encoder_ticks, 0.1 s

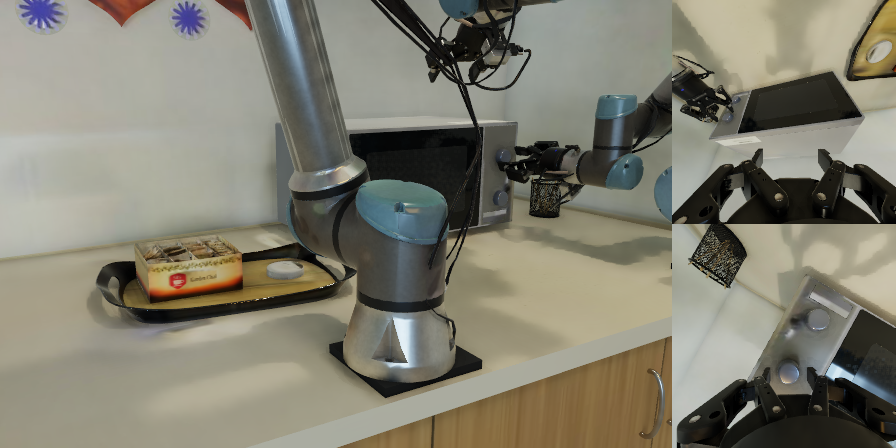R joints 91 -98 148 -50 -272 150, 456 -246 193, 100 7 0, -6 87 -50, 62. L joints 6 -108 116 -118 -43 -64, 370 22 381, 75 -15 -64, 20 98 1, 87. Camera -603 833 372, 85 -47 -23, -49 -87 0
3089,933,3733,1478,-1049,3758,62,2116,824,3370,704,1558,1323,87

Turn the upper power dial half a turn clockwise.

3091,941,3725,1479,-1047,3758,56,2116,824,3370,704,1558,1322,87
